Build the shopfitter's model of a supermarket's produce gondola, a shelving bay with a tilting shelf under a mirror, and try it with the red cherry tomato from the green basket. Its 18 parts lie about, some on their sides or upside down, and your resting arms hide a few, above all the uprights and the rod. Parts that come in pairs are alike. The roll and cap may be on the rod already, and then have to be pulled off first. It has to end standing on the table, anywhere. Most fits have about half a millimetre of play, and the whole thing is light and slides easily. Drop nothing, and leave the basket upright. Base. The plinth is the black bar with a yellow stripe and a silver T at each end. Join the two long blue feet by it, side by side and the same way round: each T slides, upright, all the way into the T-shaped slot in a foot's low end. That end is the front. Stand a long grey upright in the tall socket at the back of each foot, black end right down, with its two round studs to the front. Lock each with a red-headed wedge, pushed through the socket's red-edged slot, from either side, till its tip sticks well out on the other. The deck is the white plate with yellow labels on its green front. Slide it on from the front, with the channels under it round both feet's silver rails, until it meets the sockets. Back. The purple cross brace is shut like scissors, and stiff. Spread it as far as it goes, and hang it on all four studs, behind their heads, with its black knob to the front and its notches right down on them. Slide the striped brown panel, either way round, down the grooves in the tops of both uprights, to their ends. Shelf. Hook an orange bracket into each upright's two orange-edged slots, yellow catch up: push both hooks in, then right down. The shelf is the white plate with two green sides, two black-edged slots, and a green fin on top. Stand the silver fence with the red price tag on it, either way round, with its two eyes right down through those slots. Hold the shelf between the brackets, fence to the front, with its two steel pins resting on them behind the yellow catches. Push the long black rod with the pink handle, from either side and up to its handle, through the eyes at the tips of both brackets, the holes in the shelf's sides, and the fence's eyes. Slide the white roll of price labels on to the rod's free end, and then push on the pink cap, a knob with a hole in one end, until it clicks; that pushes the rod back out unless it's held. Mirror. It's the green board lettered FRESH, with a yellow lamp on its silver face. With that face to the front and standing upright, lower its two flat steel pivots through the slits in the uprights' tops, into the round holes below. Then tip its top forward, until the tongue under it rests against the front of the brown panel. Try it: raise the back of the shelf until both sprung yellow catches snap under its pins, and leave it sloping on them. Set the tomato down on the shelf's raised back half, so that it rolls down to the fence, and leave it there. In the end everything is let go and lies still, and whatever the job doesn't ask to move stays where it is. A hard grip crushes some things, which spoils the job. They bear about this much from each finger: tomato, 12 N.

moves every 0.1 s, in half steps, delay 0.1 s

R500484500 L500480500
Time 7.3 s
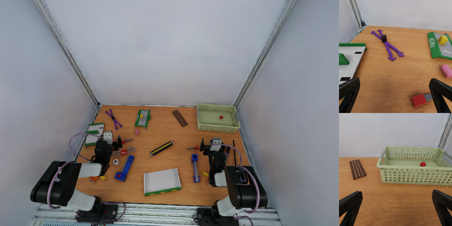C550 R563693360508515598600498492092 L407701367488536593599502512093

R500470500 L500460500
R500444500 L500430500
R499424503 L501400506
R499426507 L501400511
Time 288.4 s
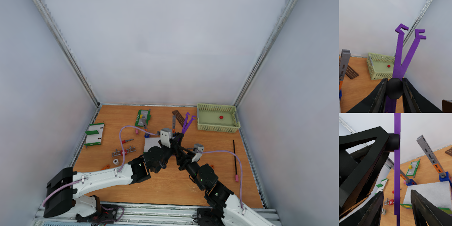C550 R509658328447508585567565536029 L512644338560503580572453448021

R500500500500500500479
R500500500500500500494
R500500500500502500494
R500500500500500500494
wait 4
R502498499497500499494 L500498500505506502490
R504498498496498497494 L500498500511510503490
R505498497491494496494 L501498497521518509490
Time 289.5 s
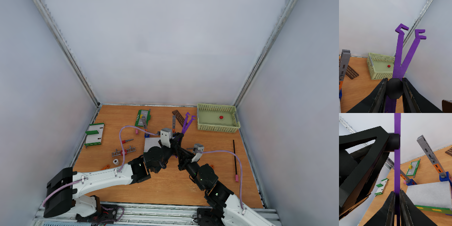C550 R509658328447507585567565536007 L512644338560503580572454448021

R506498494487490493494 L503500494527528513490
R505500493485488492494 L502504492534534516490
R504502491485488492494 L502506490535536518490
R503504489485486492494 L502506487535538520490
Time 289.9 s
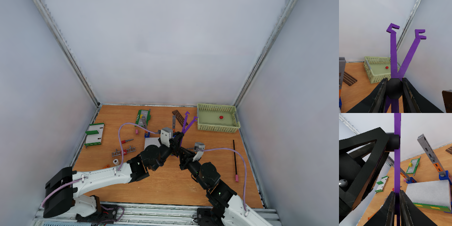C550 R510657328444511582567565536007 L513643339567499574569463437021

R503506489484486491494 L503506485535538520490
R503506489484486491494 L503508485535538518490
R503506489484486491494 L502510483535538518490
R502506490487490493494 L500510484524530512490
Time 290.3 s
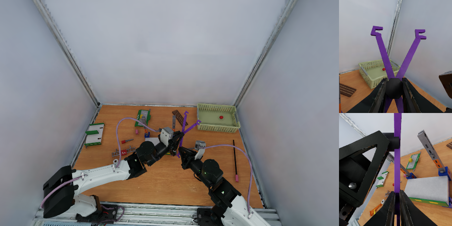C550 R511656327441517579567565536007 L513643339578495563561479423021

R500506491493492495494 L499510485517520507490
R498506492496496497494 L499510485505510502490
R496508493496498497494 L498510488499504498490
R497508495 L498510488
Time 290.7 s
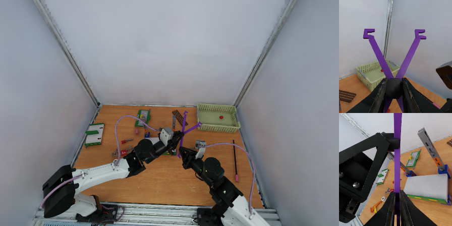C550 R512656327440519577567565536006 L513643338581494558557485419020

R497508495 L498510488
R500508496 L495510491
R500508496 L494510492
R499506498 L494508494
L496506493
L500500491504506500490
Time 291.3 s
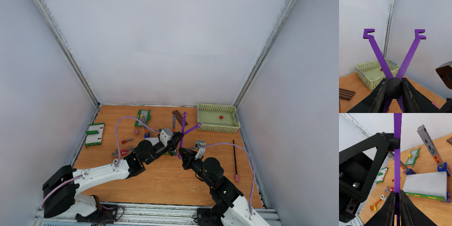C550 R511657326439522577567565535006 L513644338581494559557483420020

L502498492504506500490
R502496504 L502498492504504503490
R502496504 L503498494504504503490
R502496504 L503498494504504503490
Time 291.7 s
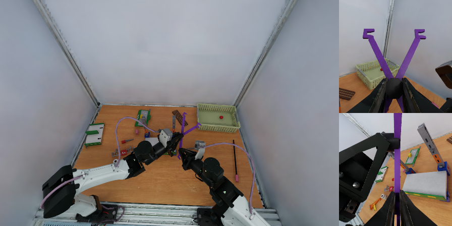C550 R511657326439522576568565535007 L513644338581494559557483420020

R502496504 L503498494504504503490
R502496504 L503498494
R501496502 L503498494
L503500494
L504500495
L504502495
L504502495
L504502495
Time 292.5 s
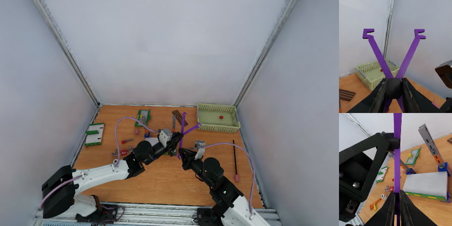C550 R511657326439522576567564536007 L513644338581493558557484419020

R501500502501502502538 L502502499500502500490
R500500500500500500538 L498500501499500498490
R500500500500500500530 L495502507496496497490
L489508522491486496490
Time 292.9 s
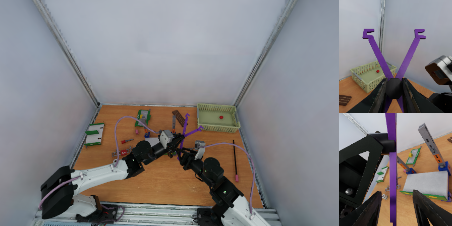C550 R511657326439522576567566535043 L514642334585492551550488414020

L489514531489480497490
L487516534486478496490
L488516536486476496490
L486516537486476496490
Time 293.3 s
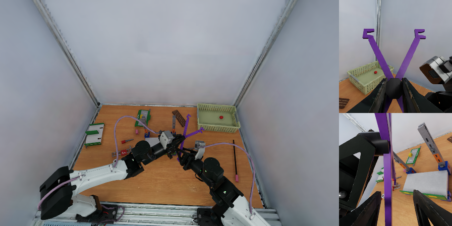C550 R511657326439522576567566535043 L514641333587492549548490413020

L486516537486478496490
L487516534487478498490
L489516531490480498490
L491514525493484499490
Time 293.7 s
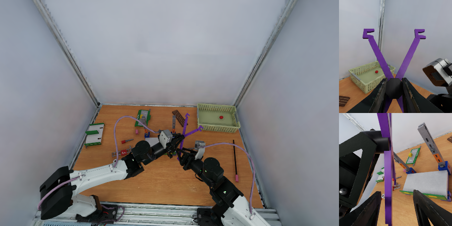C550 R511657326439522576567566535043 L513642335585492552551486415020

L493512520496488502490
L496506514498492501490
L498500505
hold
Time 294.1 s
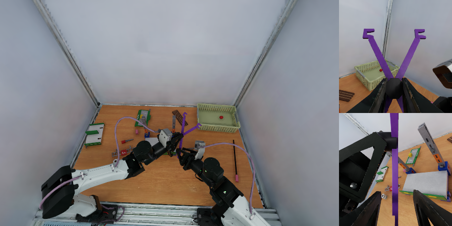C550 R511657326439522576567565535043 L512643337581493558557484419020

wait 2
L503498496
L503498496
hold
R507496492 L490500503511498508490
R514494484 L481502508521494514490
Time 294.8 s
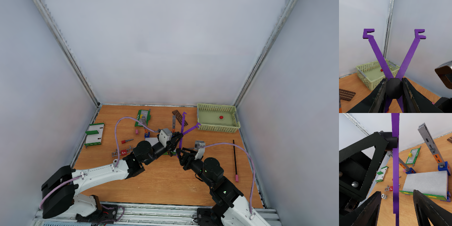C550 R511657326439522576567565535043 L512644338581493559557484419020

R524492469 L459508517540486528490
R530494459 L439514526557480538490
R530502459 L418510533571474548490
R529512464492500493500 L411496532582472551490
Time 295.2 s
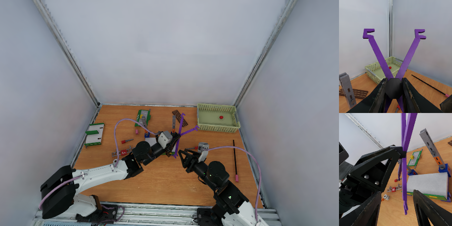C550 R514653322438517577565565538043 L508649340579497561561504421020

R507526501485504497500 L408484527587472556490
R491530530480508506500 L408484522590470558490
R466544580471516522540 L408488522589468564490
R450554618465526537540 L408492520587468565490
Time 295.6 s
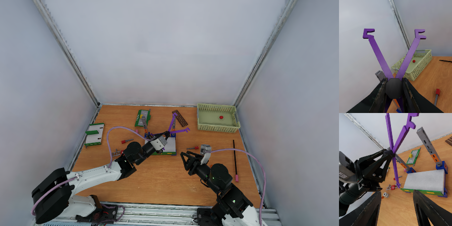C550 R515655321439521577566567534050 L496652344573495568562547437020

R447572642464534551535 L427514530582472568490
R450582647466540564510 L444532539575476569490
R467580629474542571506 L474572553566484569490
R479578609480542572500 L497610563556492570490
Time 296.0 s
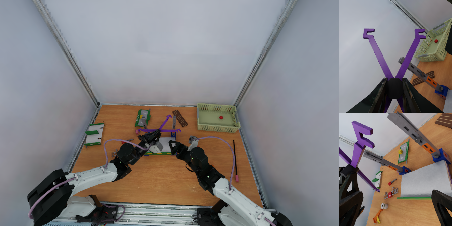C550 R505673342447533578559580507091 L486656350566493575546583467020

R493552576488536563500 L505626556548500565490
R501532552493528551500 L504618546545506558490
R509504525499520537500 L497586533544508544490
R512494510503512526500 L495566528542510536490
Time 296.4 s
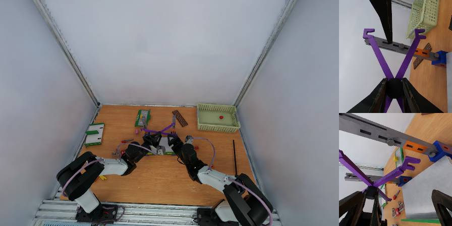C550 R502685355453529583539592490091 L486681360566505575514597482020

R513498500501508515500 L495538530537510526490
R513510495498506508500 L497514536530508518490
R512520493495504503500 L500484538526506506490
R511526492494504501500 L504466537522506499490
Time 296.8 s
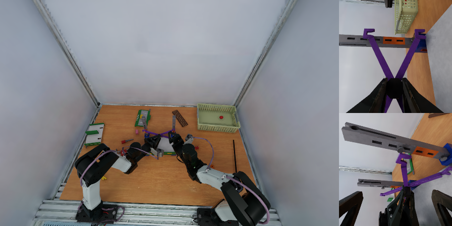C550 R502681356453522586530595493091 L484694364567509574497600491020

R511524492493502499500 L505466522516504496490
R507516496 L501474511510504497490
R504506498 L503478505507504496490
L502480504507504496490
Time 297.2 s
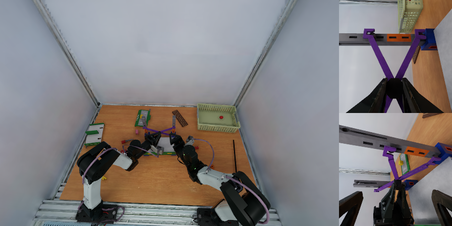C550 R503684355454524586530595490091 L485692367568505573496600496021

L500480504507502496490
L499480507507502496490
L499482507507500496490
L500484504
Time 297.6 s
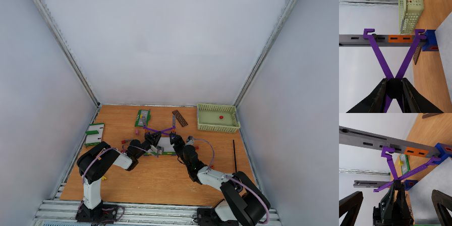C550 R504684355454524586530595489091 L485691367569504573497600497021

L501492502
hold
hold
hold
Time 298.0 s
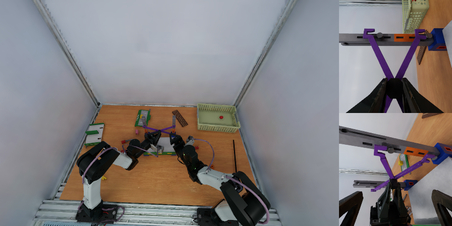C550 R504684355454524586530595489091 L485689368569501573498600500021

hold
hold
hold
hold
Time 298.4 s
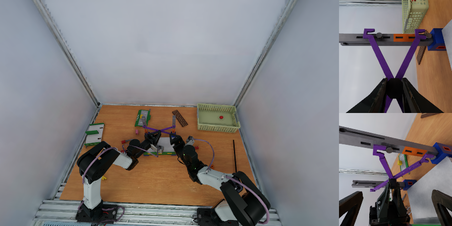C550 R504685355454525585530595489091 L485689368569501573498600500021

hold
L500500504
L500500509
L499500512
L497502515
L495506516
L495508516
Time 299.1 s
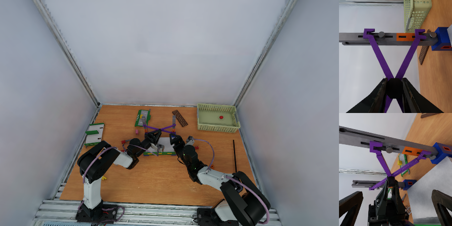C550 R504685355454525586530595489091 L485688370568500573499600501021

L498512510
L498512508
L495514507
L495516507
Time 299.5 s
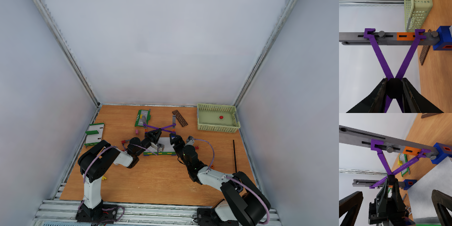C550 R504684355454525586530595489091 L485688371569500572499600501021

L495520507
L493520508
L492518506
L492514506
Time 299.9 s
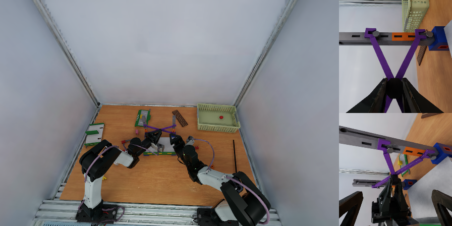C550 R504684355454525586530595489091 L486690371569501572499600500021

L492516506
L492520506
L491524505
L491528505
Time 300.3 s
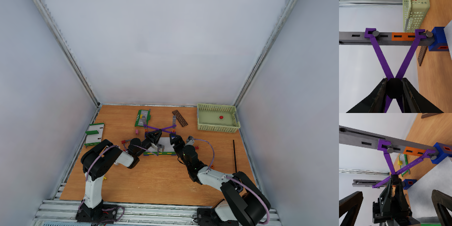C550 R504684355454525586530595489091 L486690371570499572500600501021

L491528505495496503490
L491530505496496505490
L491530505494498506490
L491530505494498506490
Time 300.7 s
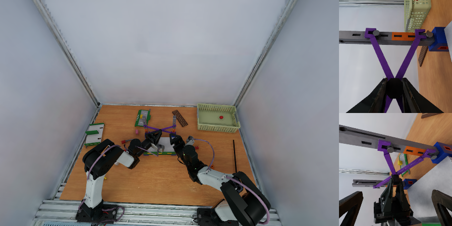C550 R504684355454525586530595489091 L486691371570498572501600502021

L491528505494498506490
L491524505493496508490
L491524505493496508490
L491524505493496508490
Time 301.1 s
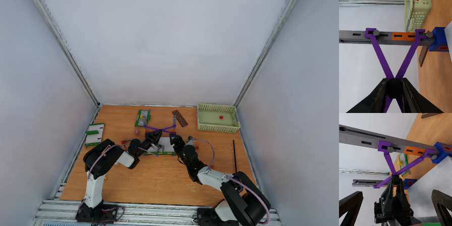C550 R504684355454525586530595489091 L486691371570497572502600502021

L491524505493496508490
L491524505493498508490
L493524504493498508490
L493526504493498508490
L491524505493496508490
L493524504493496508490
L495522503494498506490
L496516502496498505490
hold
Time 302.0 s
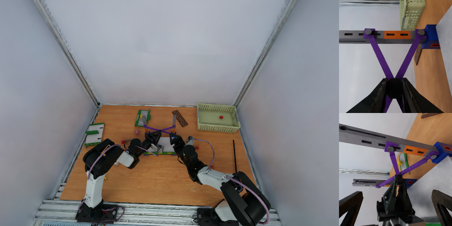C550 R504684355454525586530595489091 L485694371569501572498600500021

hold
L498502501499500498526
L498502501500500500526
L500500500500500500524
L504492498
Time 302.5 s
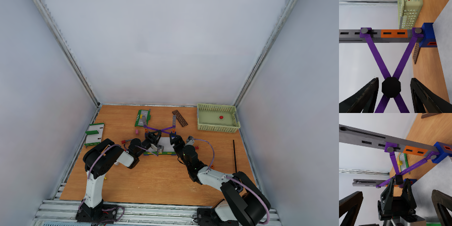C550 R504684355454525586530595489091 L484695372569504573496600499045

L504486495
L504486495503502496500
L504486495
L504486495503502496500
L504486495503502496500
L504486495
L504486495
L504486495
L503488496
L501488497
L502488499
L502490499
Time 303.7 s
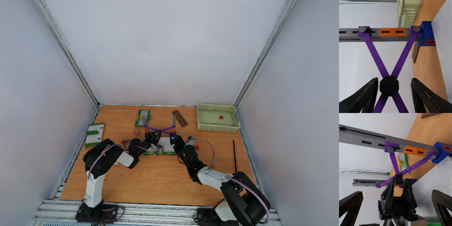C550 R504684355454525586530595489091 L484695372568503573496600499045

L500492500
L500494500
hold
hold
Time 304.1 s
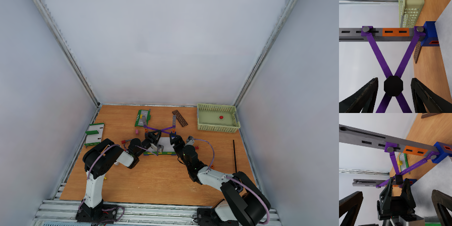C550 R504684355454525586530595489091 L484694372568502573497600500045

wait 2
R485496506495500498500 L491502491
R472494511491498496500 L484502483
R443484517480498493482 L473502471
R417468522473496492482 L468498465
R403462513463496486488 L469496467
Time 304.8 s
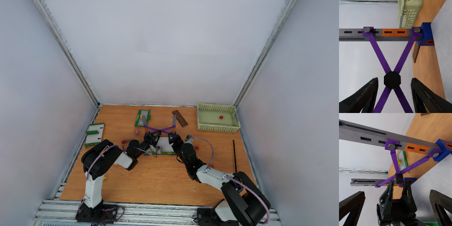C550 R500682356453528584532594487080 L482694369568503573497600499045

R410476501455498479500 L469496471
R428488480448502471500 L478486480504502498500
R440492464447502465500 L487476484
R458486447449504459500 L496450480504508500500
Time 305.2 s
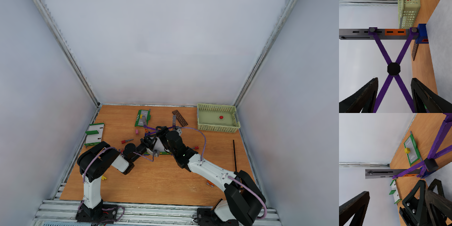C550 R481668357450542576538589475074 L478693363569502573497600499045

R471478438452504457500 L500432470507510501500
R490472448460502455500 L497418447506514506500
R503470462469500455500 L494414430504518512500
R516470526489496458500 L488418402504522516500
